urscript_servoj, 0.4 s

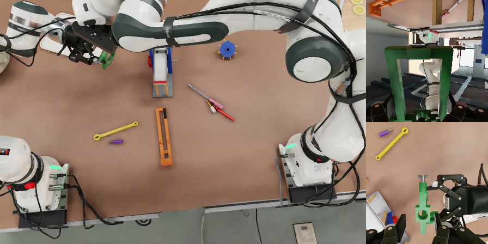R joints 46 30 24 -75 -16 120 -79, 349 175 350, 15 26 -95, 47 83 30, 48. L joints -6 21 -3 -125 -70 82 -33, 366 195 266, -50 -86 -5, 87 -50 -1, 76. Camera -210 -24 1088, 33 -2 -94, -9 -100 -1
servoj([0.8101, 0.5283, 0.4173, -1.3021, -0.2872, 2.0933, -1.3731]) # right
rq_move(118) # right
servoj([-0.1029, 0.3658, -0.0530, -2.1867, -1.2169, 1.4264, -0.5684]) # left
rq_move(37) # left

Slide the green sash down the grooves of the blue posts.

servoj([0.8094, 0.5264, 0.4173, -1.3049, -0.2872, 2.0933, -1.3731]) # right
rq_move(120) # right
servoj([-0.0939, 0.3667, -0.0647, -2.1917, -1.2256, 1.4256, -0.5573]) # left
rq_move(152) # left
